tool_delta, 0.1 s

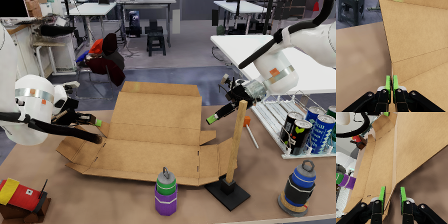R 160 489 748, -85 44 -29, 7 65 75, 30. L -266 495 739, 60 60 53, 79 -36 -49, 4. Camera 564, 0 52 86, 100 0 0

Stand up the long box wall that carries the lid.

R495499506499501501499 L494498501500498500496
